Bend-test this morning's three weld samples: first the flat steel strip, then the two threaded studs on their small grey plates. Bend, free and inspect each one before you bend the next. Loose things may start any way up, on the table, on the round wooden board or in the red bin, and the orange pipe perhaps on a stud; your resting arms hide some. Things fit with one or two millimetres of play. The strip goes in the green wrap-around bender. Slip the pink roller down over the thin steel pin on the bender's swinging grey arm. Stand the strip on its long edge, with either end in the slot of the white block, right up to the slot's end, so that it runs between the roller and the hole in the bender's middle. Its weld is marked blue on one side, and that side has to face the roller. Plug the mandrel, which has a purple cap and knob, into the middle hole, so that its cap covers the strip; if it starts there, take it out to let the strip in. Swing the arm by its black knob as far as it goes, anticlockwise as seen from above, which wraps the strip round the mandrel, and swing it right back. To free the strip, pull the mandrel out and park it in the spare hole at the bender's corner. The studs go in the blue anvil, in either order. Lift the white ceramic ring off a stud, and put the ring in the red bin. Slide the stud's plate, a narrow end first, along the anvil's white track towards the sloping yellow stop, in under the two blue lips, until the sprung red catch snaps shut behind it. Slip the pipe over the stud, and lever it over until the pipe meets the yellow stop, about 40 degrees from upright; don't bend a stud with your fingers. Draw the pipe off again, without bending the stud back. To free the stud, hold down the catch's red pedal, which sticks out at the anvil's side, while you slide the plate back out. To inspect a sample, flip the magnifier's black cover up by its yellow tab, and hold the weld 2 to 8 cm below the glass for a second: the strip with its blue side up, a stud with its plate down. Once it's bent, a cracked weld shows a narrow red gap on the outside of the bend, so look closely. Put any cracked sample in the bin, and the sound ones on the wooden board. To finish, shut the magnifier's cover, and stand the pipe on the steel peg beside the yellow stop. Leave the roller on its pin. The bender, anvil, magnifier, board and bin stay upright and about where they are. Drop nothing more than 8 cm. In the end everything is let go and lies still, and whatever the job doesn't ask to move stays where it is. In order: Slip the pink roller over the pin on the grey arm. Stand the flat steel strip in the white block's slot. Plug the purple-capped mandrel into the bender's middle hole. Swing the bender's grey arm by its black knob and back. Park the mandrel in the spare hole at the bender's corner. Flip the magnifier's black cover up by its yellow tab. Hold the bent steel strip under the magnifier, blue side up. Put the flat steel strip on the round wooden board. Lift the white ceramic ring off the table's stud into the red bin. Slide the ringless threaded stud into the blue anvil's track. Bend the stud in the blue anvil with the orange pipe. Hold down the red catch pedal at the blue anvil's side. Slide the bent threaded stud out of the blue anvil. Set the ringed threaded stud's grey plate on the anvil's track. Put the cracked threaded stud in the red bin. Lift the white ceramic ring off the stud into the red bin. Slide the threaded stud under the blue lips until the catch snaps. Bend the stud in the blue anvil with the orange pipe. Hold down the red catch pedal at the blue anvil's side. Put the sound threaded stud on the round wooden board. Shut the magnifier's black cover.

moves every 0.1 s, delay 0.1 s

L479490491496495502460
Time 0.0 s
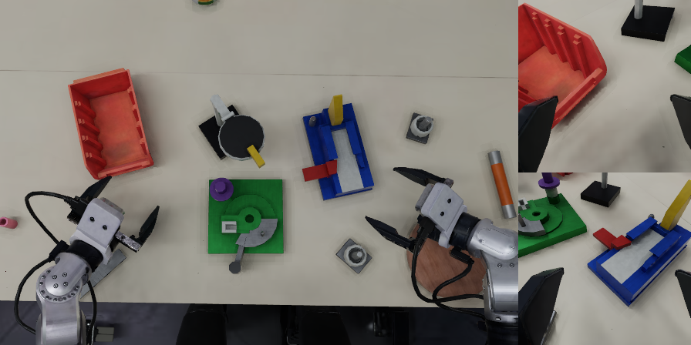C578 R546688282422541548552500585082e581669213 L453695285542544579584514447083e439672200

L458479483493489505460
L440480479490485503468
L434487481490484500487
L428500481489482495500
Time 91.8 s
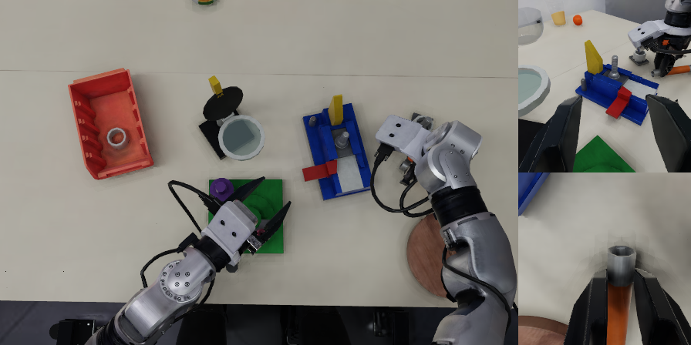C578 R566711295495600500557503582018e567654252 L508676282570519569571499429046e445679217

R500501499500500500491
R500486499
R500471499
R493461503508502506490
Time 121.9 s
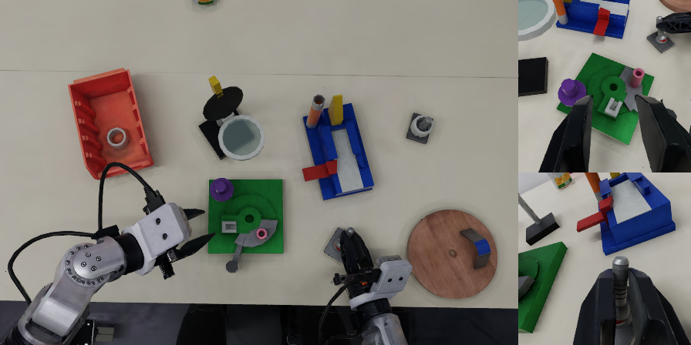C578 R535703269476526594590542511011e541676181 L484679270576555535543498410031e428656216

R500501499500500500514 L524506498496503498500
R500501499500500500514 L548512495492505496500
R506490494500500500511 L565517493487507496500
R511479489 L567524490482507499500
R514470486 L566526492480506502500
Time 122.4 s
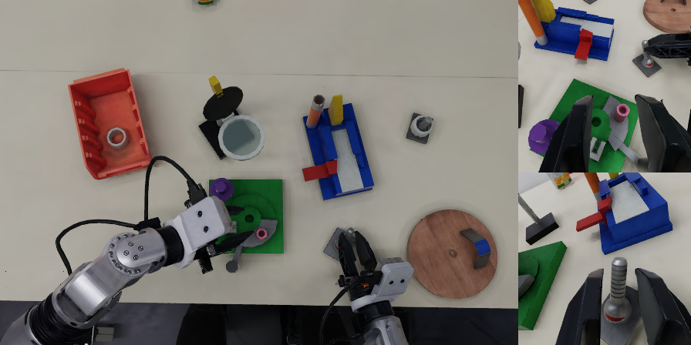C578 R537701267477526594590541511023e542675180 L504680270581552526537489408031e435662229

R515467486 L564528494480506504500
R525474508499500494500 L557529496480506504500
R535480530498500486500 L551529499480505504500
R541492547496500484500 L537530500482504503500
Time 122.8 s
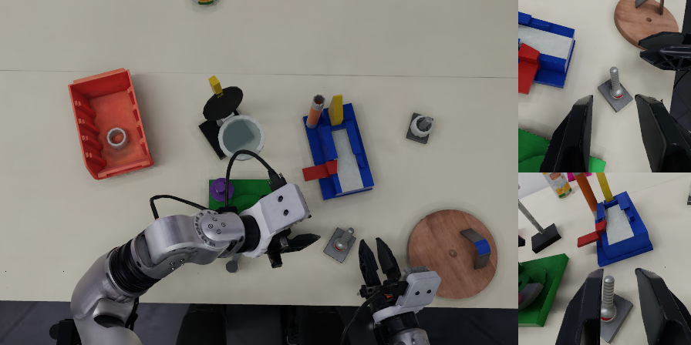C578 R545690270478526594593534513023e548675182 L526688269581558508531468410031e452669245

R543504551494502486500 L527530501486503502500
R543514555493503489509 L514524502491501501500
R543518556493503489509e532503559 L510515501495501500500
R540520554494503490505e527496554 L507504500
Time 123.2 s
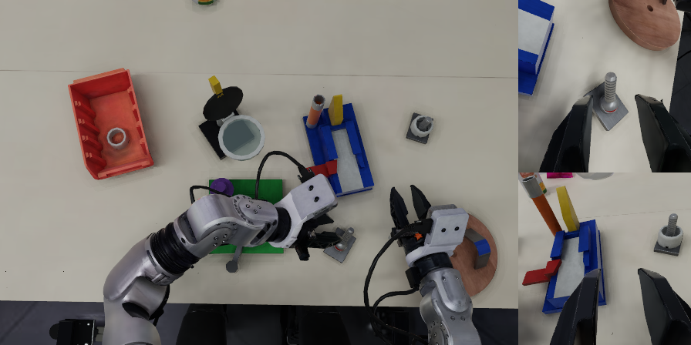C578 R558691290482533592597519512031e561682203 L532698269580560497531455416031e459670248

R538519552495503489500 L505500500
R528517544497503490500 L505496499
R523515537497502490500 L505495500
R515511525498502492500 L505495499
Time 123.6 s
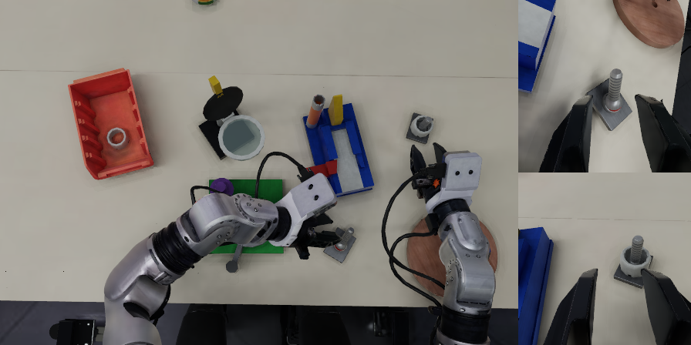C578 R567698306487540591599509510032e567680218 L532699269580560497532455417031e460671248

R511505517499501493500 L505495499
R507500509501501496500 L504496500
R506495506502501498500 L502498500
R505492505
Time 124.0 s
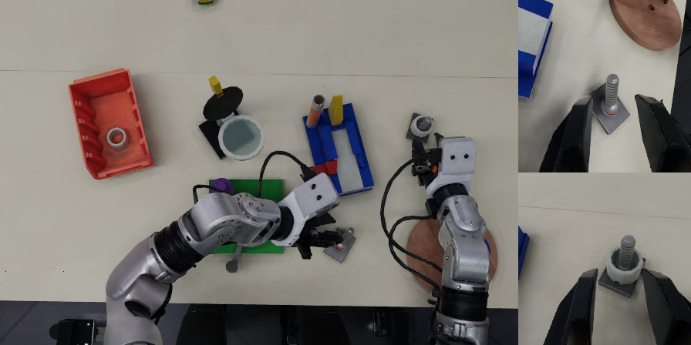C578 R569701309489543589599504510032e567679222 L533698269580560497530455416031e460670248

R504492505
R504492505
R504492505
R504493503
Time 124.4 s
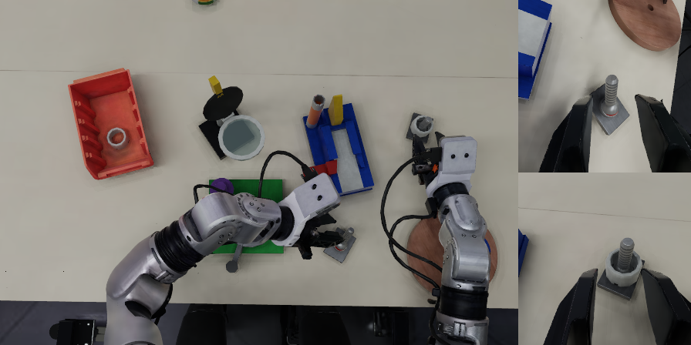C578 R569700309489543590599503510032e567679223 L533698269580560497530455416031e460670248

R504495502
R503496502
R501497501
hold
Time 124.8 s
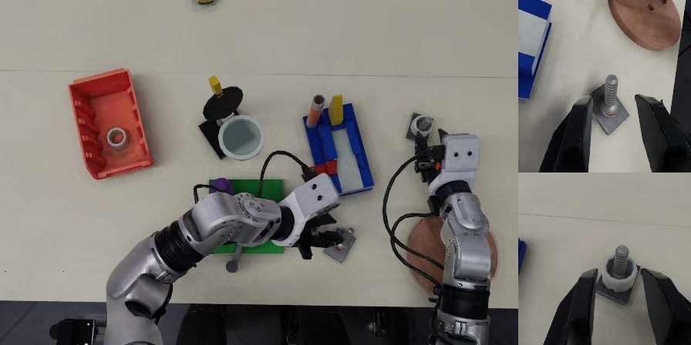C578 R570699310490542590600503509032e567679223 L533698269580560497530455416031e460670248

hold
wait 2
R501507507 L507507499
R501511515 L515513498
R500514518 L516517499
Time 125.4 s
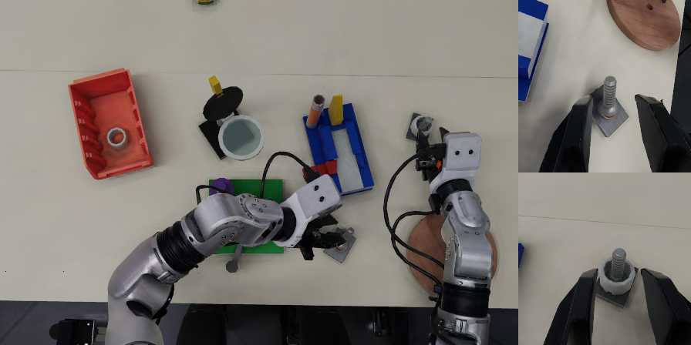C578 R571700312491541591600503509032e567678225 L536699268580559496529455415031e462671248

R497515516 L513519501
R497512510 L508515501
R497508507 L504511501
R497504503499499499468 L501506500500499500469
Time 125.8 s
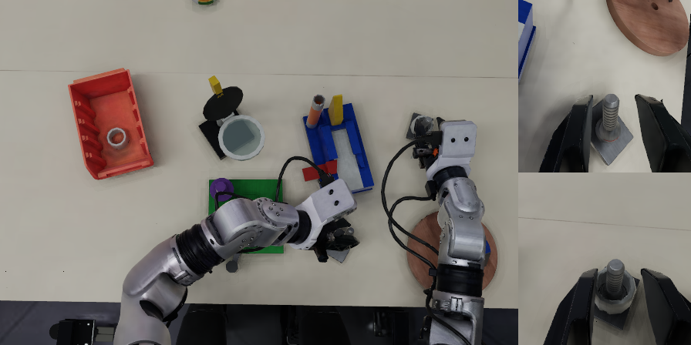C578 R571704316491542590600503508032e566677230 L540704268580560497529456415031e465672248

R496501502500499499468 L500504499500499499469
R496500501500499500482 L500502499500499499482
R497500501500499500490 L499502499499500500489
R496501501500499500490 L499502499499500501490
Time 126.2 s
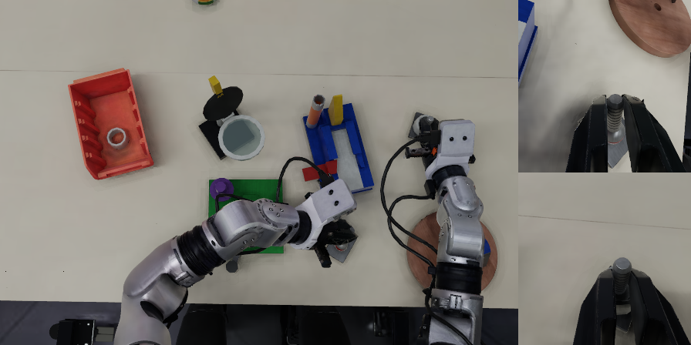C578 R571704317491542590600503509011e566677230 L540704268581559498529456415011e465673248

R497501501500500500490 L499502499499500501490
R498484501 L499487500
R498468500 L499472500
R495466491502496502490 L484454493506502499490
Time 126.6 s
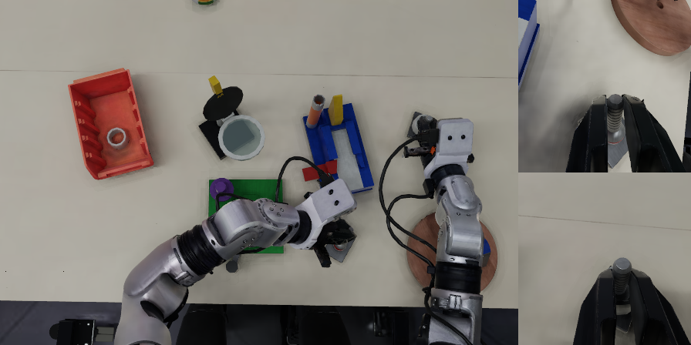C578 R569701317491543590600502509011e566677229 L539702269579562498532457415011e464672248

R492474482503494504490 L471443487513505498490
R477475469504487503490 L452448491515498497490
R463467463506482501490 L443457498513489497490
R452464459506479499490 L437466509510480496490
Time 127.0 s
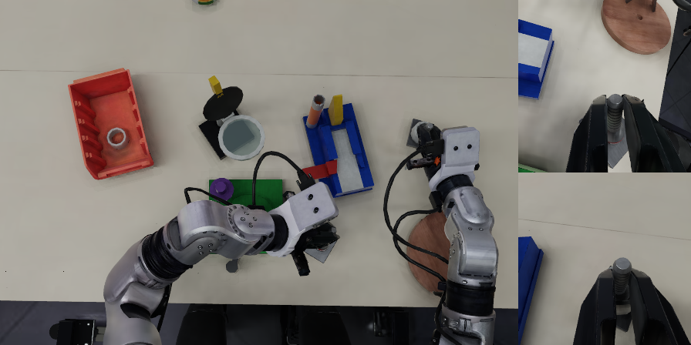C578 R563693307479541589598503522011e569678222 L524686268579560511535469412011e454669245

R448467458505479500490 L437469515508476495490e444482466
R449479459502479500490 L436475523505474495490e447477463
R452490462500479501490 L439475527504474494490
R461505473498481500490 L442475531503475492490
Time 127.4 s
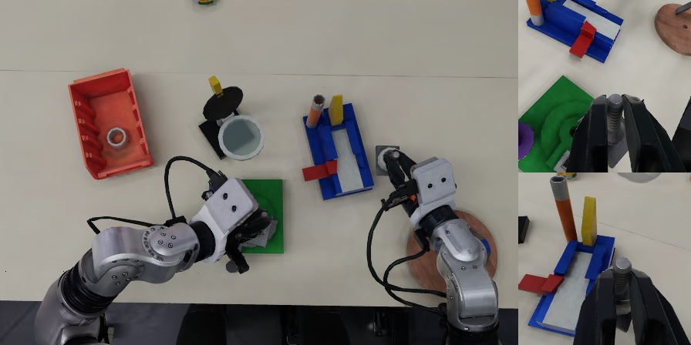C578 R545684293457537582589502546011e571678215 L501679275573557538560474424011e437665234

R469515483496484499490 L437478536503473494490
R481516493497489498490 L434479540502472495490
R490515497497494497490 L432480542501472497490
R496508500499497498490 L431482543500472498490
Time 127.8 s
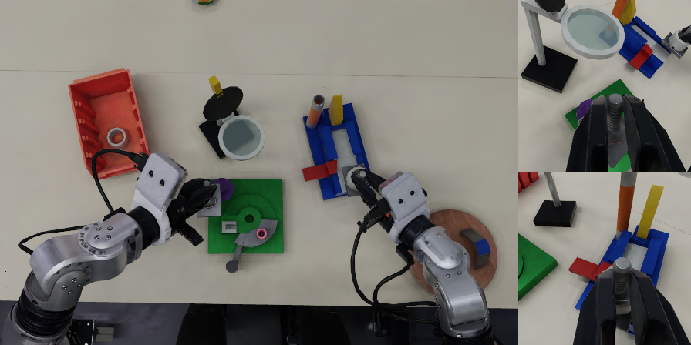C578 R536689289445542572580503559011e572677213 L479673288560554559579471446011e432660227

R500503500 L431485543499472498490
L432486544498471499490
R502499500 L432488545497470499490
R502500501 L437496543494469500490
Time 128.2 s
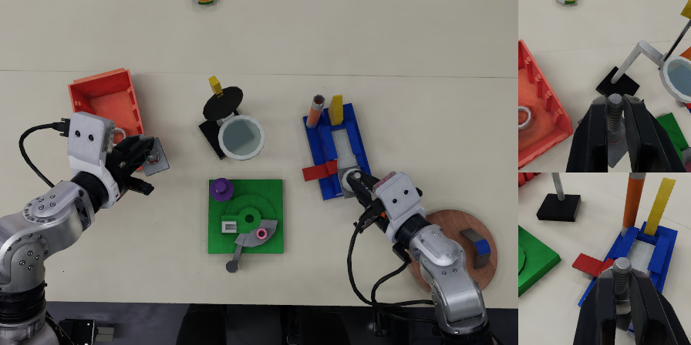C578 R536690289444543571579503561011e573677214 L458668304539554575592469474011e431655231

R502500501 L440503540492468501490
R502500500 L450511534491467502490
L458519529490467503490
L468523524489468504490
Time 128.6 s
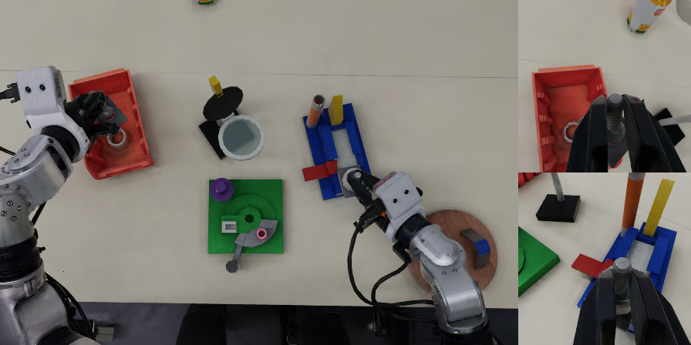C578 R536690289444542571580502560011e573677214 L442671318509562578595471512011e436652241

L472524521490468505490
L480527515490470506490
L483527512490471507490
L487522508492476506490
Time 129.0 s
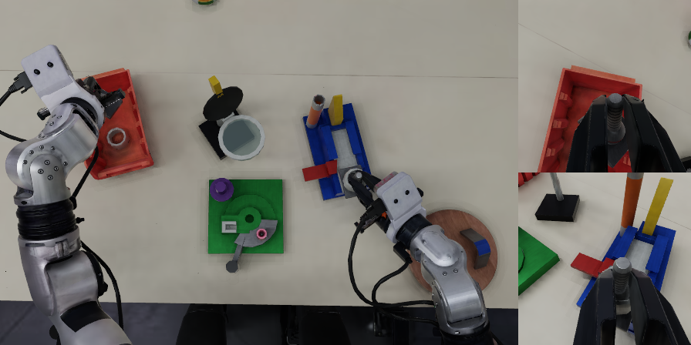C578 R536690289445542572580502560011e573677214 L437681324480571567586480547011e444653250

L489518505494479506490
L491512502496486505490
L493506502498490504490
L493499502500495503490
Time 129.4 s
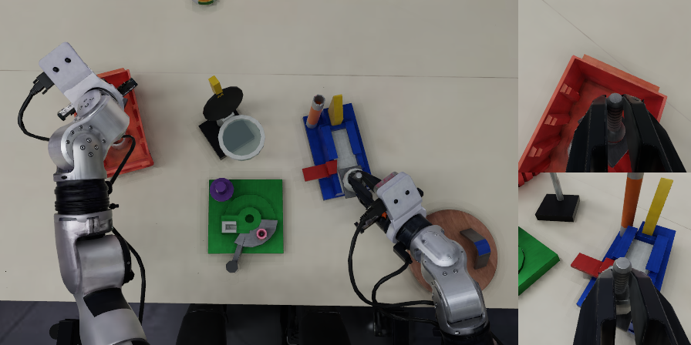C578 R536690289445542572580502560011e573677214 L435688325465575557576488563011e450654254

L496496502501497502490
L497494502
L498493503
L498494503
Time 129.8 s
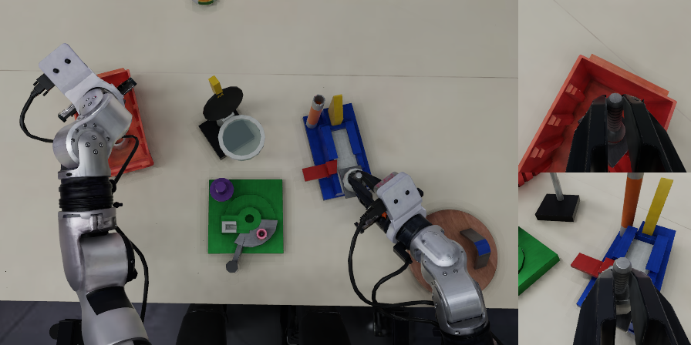C578 R536690289445542572580502560011e573677214 L434689325463575556575488565011e451653255

L498494502
L498495501
L499496501
L499497501
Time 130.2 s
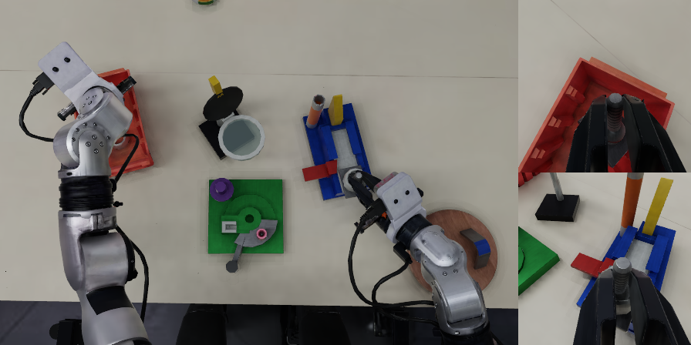C578 R536690289445542572580502560011e573677214 L434688326463574556575489565011e451653255

L499498501
hold
hold
hold
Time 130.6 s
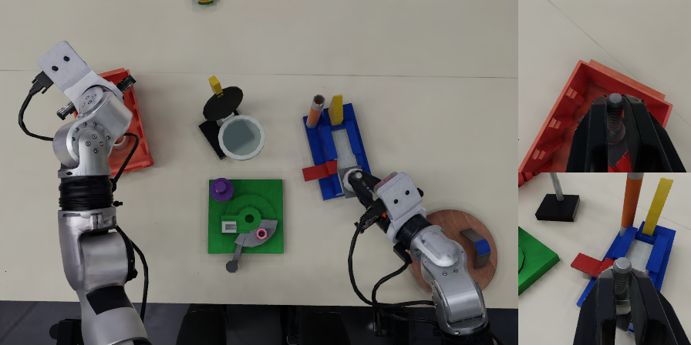C578 R536690289445542572580502560011e573677213 L434687326462574556575488565011e451653255

R501504500 L499507501
R502509500500499500490 L498514502499501500490
R502512501 L497520501
R500513501 L501522500
R499511500 L501521500
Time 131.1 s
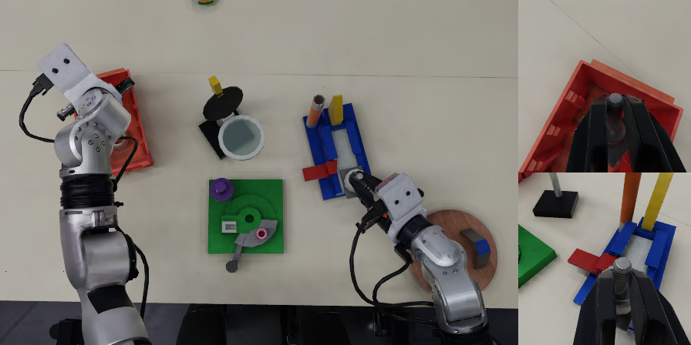C578 R537693289444542572580502561011e573677213 L433691327463573557575488565011e452653255

R499510500 L501521499
R499508499 L500519498
R498505502 L500516497
R497503504 L500514497
